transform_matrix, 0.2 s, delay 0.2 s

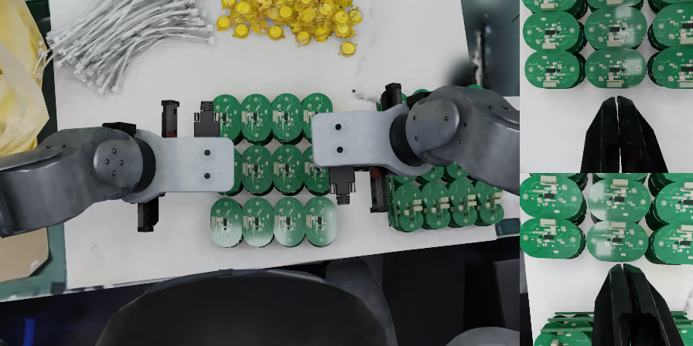R 207 -97 61, 1 44 -90, 100 -1 0, 0. L 207 54 59, 9 -44 -89, -99 5 -12, 0. Camera 100 -2 726, 15 -1 -99, -6 -100 0
right matrix: 0.007 1.000 0.008 0.207 0.896 -0.010 0.444 -0.097 0.444 0.004 -0.896 0.061; gripper: 0.000
left matrix: -0.100 -0.991 0.086 0.207 -0.897 0.053 -0.440 0.054 0.431 -0.122 -0.894 0.059; gripper: 0.000

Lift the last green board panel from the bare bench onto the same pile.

right matrix: 0.034 0.999 0.012 0.206 0.907 -0.036 0.419 -0.106 0.419 -0.003 -0.908 0.057
left matrix: -0.089 -0.991 0.099 0.211 -0.906 0.039 -0.422 0.058 0.414 -0.128 -0.901 0.059
